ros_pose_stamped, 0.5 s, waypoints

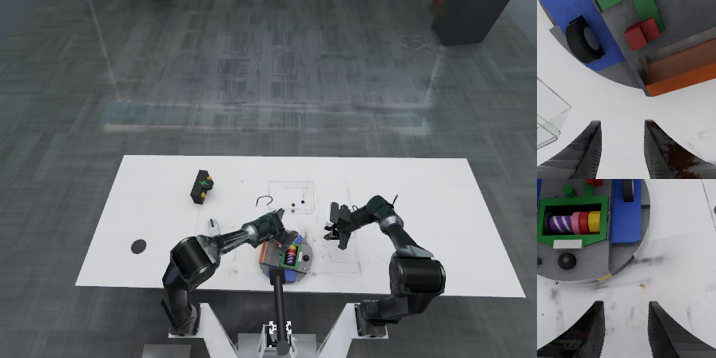R 257 -182 119, 0 54 -84, 97 -20 -13, 30. L 278 35 94, 30 10 -95, -76 62 -18, 30. Camera -110 8 1059, 53 2 -85, 1 -100 -2
right_pose: {position: {x: 0.2573, y: -0.1822, z: 0.1187}, orientation: {x: -0.754, y: -0.593, z: -0.173, w: 0.221}}
right_gripper: {position: 0.0304}
left_pose: {position: {x: 0.2782, y: 0.0351, z: 0.0942}, orientation: {x: -0.433, y: 0.887, z: -0.022, w: 0.158}}
left_gripper: {position: 0.0298}

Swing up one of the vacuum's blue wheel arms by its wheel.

right_pose: {position: {x: 0.2575, y: -0.1820, z: 0.1189}, orientation: {x: -0.755, y: -0.593, z: -0.174, w: 0.221}}
right_gripper: {position: 0.0303}
left_pose: {position: {x: 0.2837, y: -0.0145, z: 0.0994}, orientation: {x: -0.632, y: 0.775, z: -0.016, w: -0.021}}
left_gripper: {position: 0.0299}
